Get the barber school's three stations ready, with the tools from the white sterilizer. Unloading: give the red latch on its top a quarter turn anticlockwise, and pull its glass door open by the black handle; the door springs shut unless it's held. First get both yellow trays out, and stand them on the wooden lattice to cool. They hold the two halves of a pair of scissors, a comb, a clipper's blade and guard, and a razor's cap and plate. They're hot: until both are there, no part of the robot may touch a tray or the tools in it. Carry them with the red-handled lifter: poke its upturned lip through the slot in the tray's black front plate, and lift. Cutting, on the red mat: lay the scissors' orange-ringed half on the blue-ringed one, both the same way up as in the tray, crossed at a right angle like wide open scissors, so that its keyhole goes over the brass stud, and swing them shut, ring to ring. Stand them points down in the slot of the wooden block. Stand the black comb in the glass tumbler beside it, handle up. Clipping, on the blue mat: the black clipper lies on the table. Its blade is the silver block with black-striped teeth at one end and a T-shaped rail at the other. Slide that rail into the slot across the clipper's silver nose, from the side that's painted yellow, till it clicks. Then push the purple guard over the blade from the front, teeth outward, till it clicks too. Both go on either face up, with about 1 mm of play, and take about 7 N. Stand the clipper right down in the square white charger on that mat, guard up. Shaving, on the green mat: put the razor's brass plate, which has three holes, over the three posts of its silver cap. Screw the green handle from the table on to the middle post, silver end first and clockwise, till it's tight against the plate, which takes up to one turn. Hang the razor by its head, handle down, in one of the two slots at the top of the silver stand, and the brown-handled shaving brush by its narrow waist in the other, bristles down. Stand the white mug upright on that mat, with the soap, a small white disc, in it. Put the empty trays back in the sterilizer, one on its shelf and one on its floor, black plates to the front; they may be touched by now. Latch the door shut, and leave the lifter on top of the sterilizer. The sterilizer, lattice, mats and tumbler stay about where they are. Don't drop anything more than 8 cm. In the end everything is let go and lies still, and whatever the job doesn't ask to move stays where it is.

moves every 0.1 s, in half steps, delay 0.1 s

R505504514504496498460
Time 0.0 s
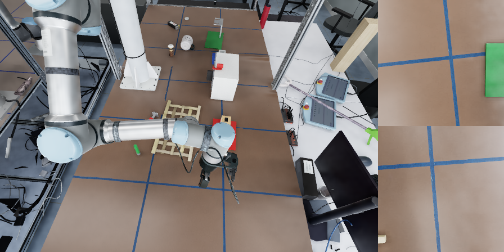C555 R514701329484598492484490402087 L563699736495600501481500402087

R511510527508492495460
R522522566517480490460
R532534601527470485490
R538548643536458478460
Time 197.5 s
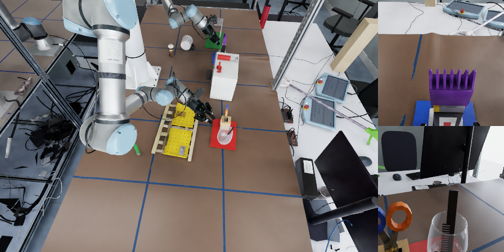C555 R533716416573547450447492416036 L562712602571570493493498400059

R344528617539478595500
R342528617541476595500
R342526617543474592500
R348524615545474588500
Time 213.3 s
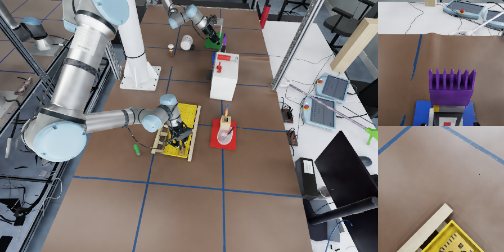C555 R492738383519594472418499443023 L562712602571570493493498400059

R502506500
R500504502
hold
hold
R500502502500500500477
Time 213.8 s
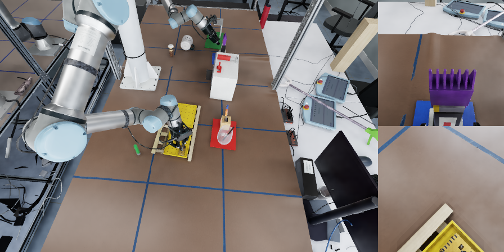C555 R492738383519594472418499443023 L562712602571570493493498400059

R500502502500500500477
R500502500500500500477
hold
R500500500500500500487
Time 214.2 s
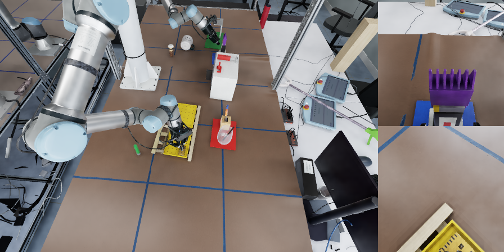C555 R492738383519594472418499443011 L562712602571570493493498400059

R500500500500500500492
R500500500500500500492
R500486500500500500492 L499488492494500499515
R500472500 L496476484486502497515
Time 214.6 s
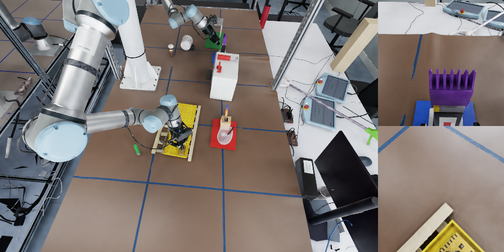C555 R492738383519594472418499443009 L562712602571570493493498400059

R504438518504500500492 L490440463463504493515
R507412535508500499492 L483408443443506489515
R513398569514498501492 L474374420418510486500
R517392597522496500492 L467350405402512485500
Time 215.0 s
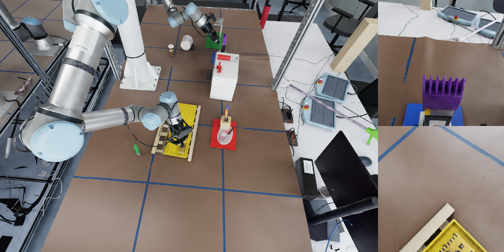C555 R492732385519594473418500443009 L561706598572567483491485401074

R519392619526494502492 L456340394392516486500
R523394632530494501492 L449334388386518487500
R523394640532494501492 L435342384383524493500
R524396644532494501492 L427354382383528497500
